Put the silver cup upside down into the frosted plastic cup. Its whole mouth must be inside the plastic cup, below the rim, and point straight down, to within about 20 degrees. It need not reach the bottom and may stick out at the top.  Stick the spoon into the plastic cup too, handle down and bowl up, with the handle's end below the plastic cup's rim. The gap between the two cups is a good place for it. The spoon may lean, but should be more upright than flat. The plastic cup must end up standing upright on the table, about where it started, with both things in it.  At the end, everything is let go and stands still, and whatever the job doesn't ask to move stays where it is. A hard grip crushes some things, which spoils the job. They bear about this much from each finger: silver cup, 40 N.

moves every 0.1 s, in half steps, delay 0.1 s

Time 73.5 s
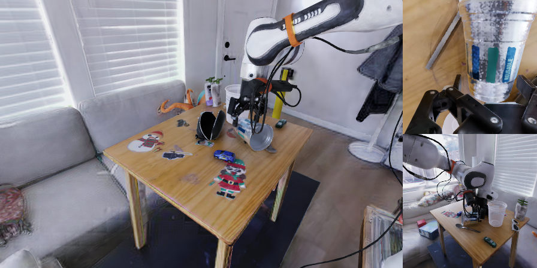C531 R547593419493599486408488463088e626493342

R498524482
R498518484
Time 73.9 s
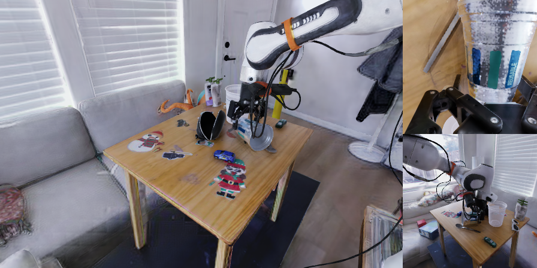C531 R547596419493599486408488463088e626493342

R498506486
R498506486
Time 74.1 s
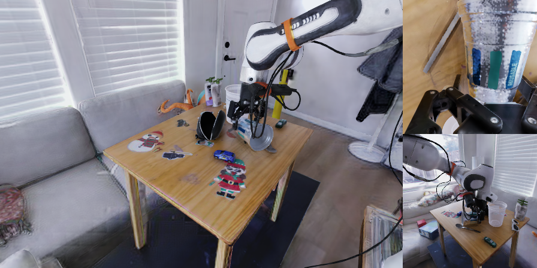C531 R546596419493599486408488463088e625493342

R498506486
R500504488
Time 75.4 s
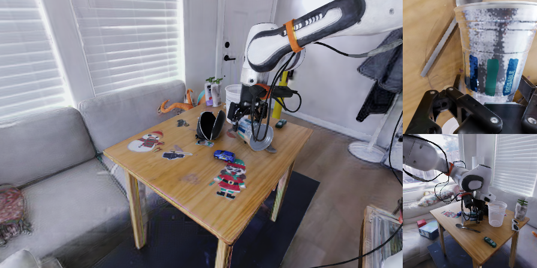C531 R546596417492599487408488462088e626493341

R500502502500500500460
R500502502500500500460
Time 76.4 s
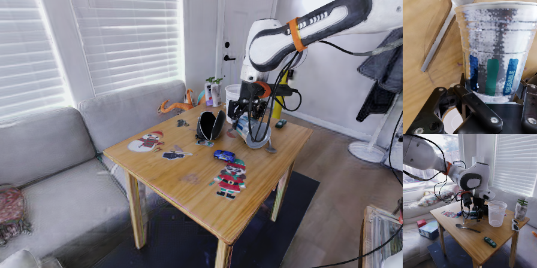C531 R545590419490599499406490468073e630490337

R532342492560528508490
R538338498564528508490
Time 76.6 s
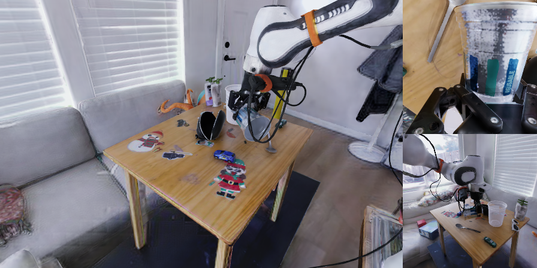C531 R546575420488598519403493475073e639488329

R538342504566528506490
R536354520566524504490
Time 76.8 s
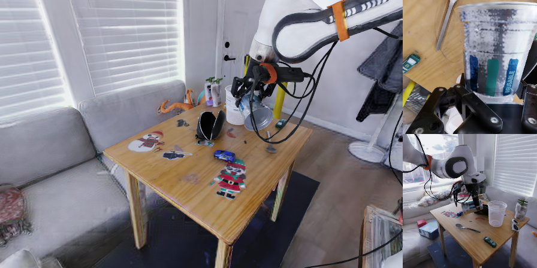C531 R547565420488594532402494480073e644487323

R532364534566522504490
R526376554566518502490
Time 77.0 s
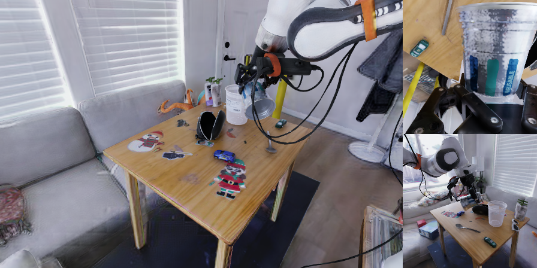C531 R548554421489587548401496485073e648486318

R520386566566516502490
R510402578566512500490
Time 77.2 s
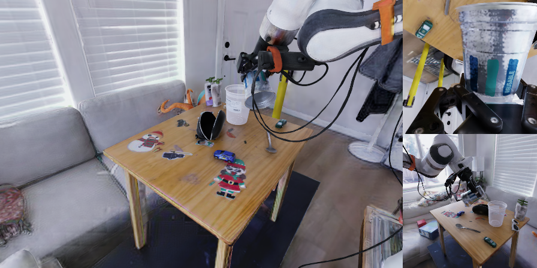C531 R549543426491574566401498489073e650486314

R504414586566510500490
R496432592566506502490
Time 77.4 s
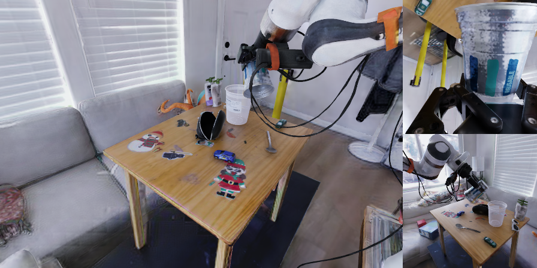C531 R549538430492565576400499491073e649487313

R488446596566502502490
R480470598564498502490
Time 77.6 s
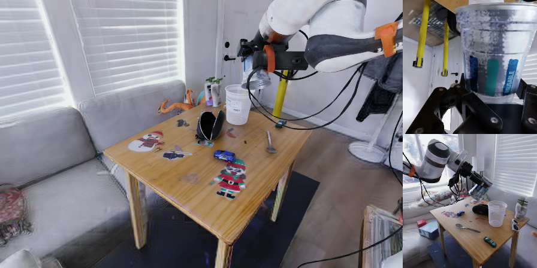C531 R549532438492546588400500492073e647486313

R474488598562494504490
R472508588560492506490
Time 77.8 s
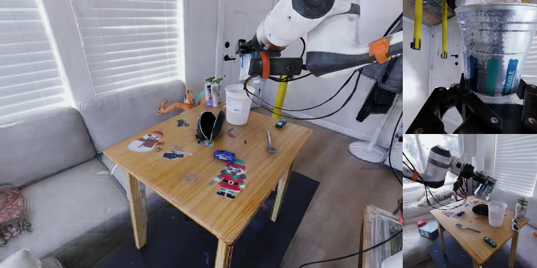C531 R547532444491531595401501490073e644486316

R472520578556490508490
R476526560550490508490
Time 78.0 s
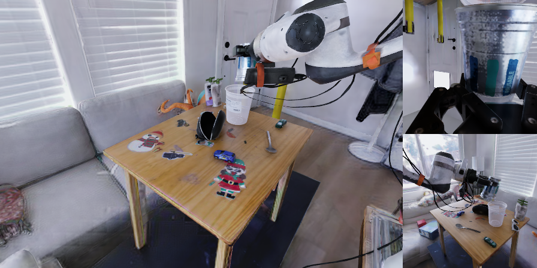C531 R546534448488520597401500487073e642487319

R484526546544492508490
R488516530536496506490
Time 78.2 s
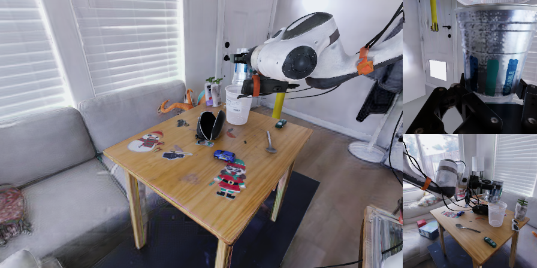C531 R544539451484508598401500484073e639487323

R494508520528498506490
R496494514520500504490
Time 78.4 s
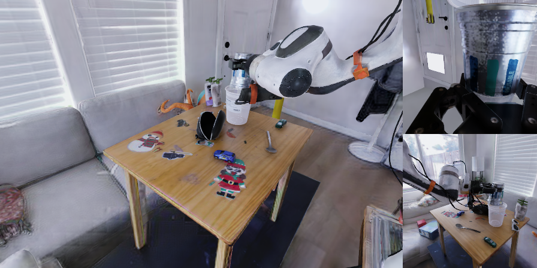C531 R544541452483503599401499483073e637487325

R500486512514500502490
R502480512510502500490
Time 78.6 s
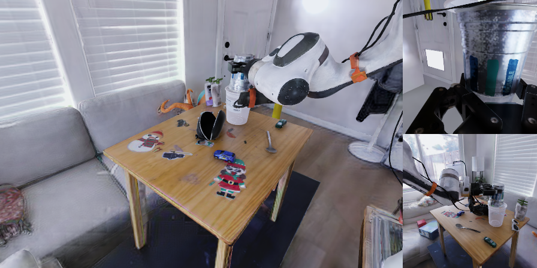C531 R543542452483501598402499483073e637487325

R502478512510502500490
R502478512510502500490
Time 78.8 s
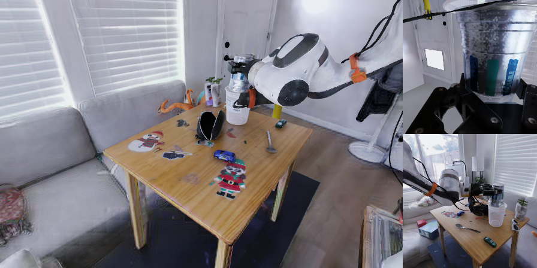C531 R543542452483501598402499483073e637487325

R502478512510502500490
R502484510506502500490
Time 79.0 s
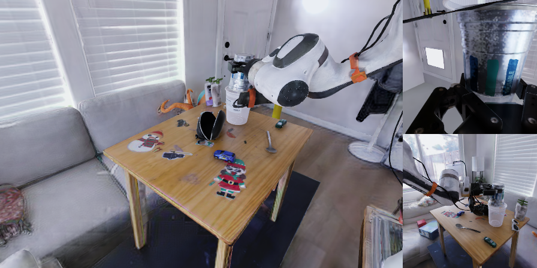C531 R544540452483499599401499483073e637487325

R500490508
R498494506
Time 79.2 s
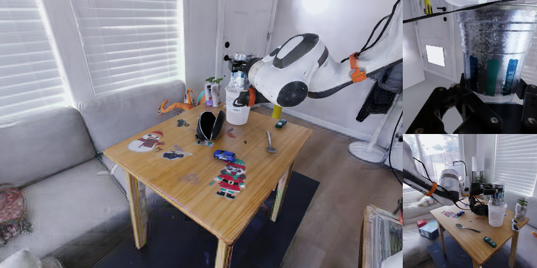C531 R544539453484498599401499484073e637487325

R496496506
R496498504
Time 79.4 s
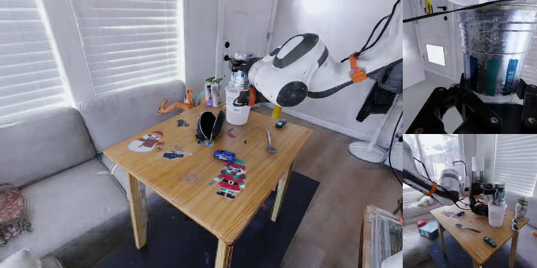C531 R544539453484497599401499484073e637487325

R496500504
R496502504
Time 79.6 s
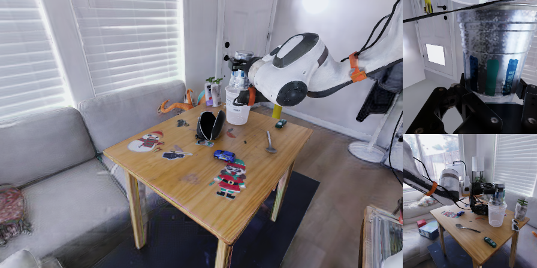C531 R544539453484497599401499484073e637487326

R498502502
hold
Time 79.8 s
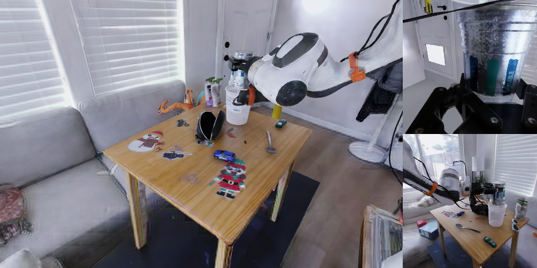C531 R544539453484497599401499484073e636487326

hold
hold
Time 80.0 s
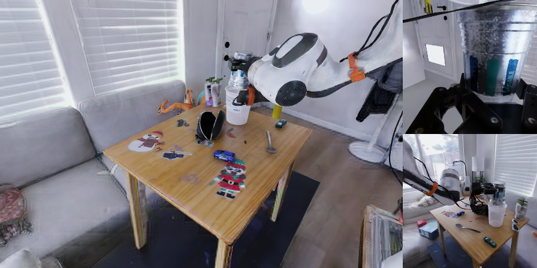C531 R544539454484497599401499484073e636488326

hold
R500522500
R502542502
R502560502
R504564500
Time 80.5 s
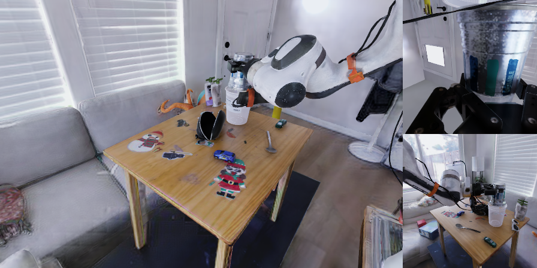C531 R543542454483498599401500483073e635488328

R504560496
R504548494
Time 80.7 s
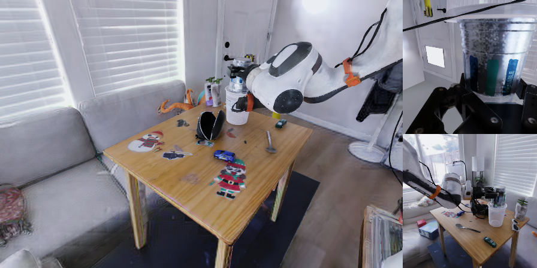C531 R543548455483498599401500483073e634488330

R504538492
R506528490
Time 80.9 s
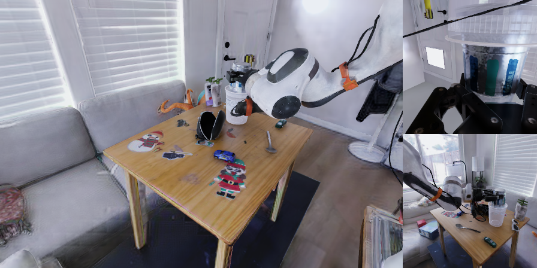C531 R543551455483499599401500483073e633489332

R506524490
R506522490
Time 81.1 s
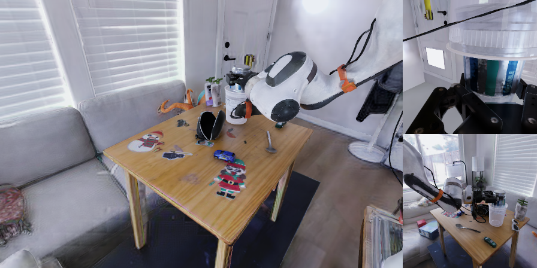C531 R543553455483499599401500483073e632489332

R506522490
R506522488
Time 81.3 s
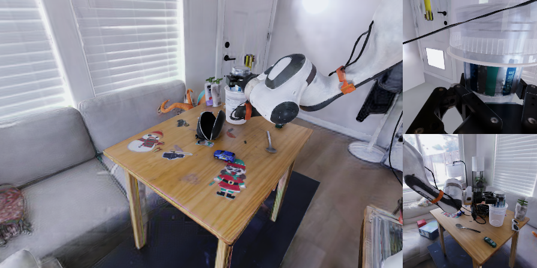C531 R543554455483498599401500483073e632489333

R506518488
R506512488
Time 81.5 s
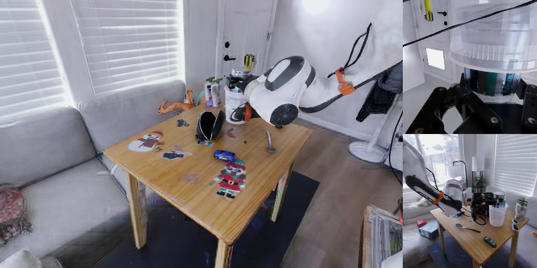C531 R543556455484499599401500484073e632489334

R506506488
R506502488
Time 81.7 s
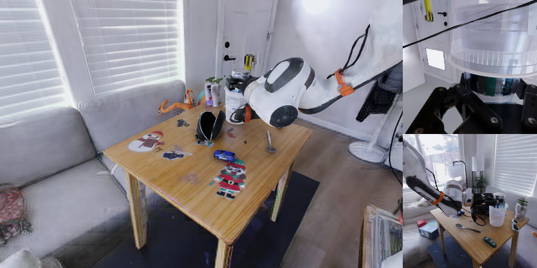C531 R543556455484499599401500484073e632489334

R506502488
R504502488
